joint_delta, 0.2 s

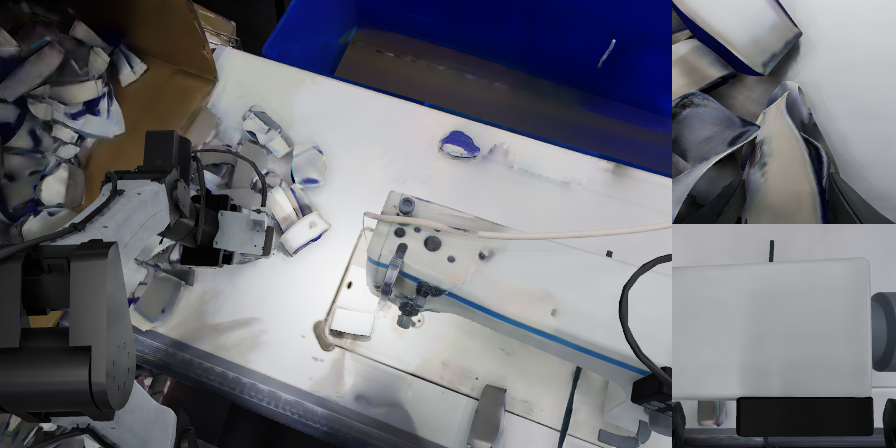R joints -13 77 98 -85 -6 -12, 273 -275 309, 47 0 -89, 1 -100 0, 98. L joints 22 98 54 -37 24 98, 312 286 30, 29 -31 -90, -94 -24 -22, 39. Camera 46 27 812, 40 15 -90, 36 -93 0

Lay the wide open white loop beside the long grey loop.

R500500500500500500501 L507475500473501507496
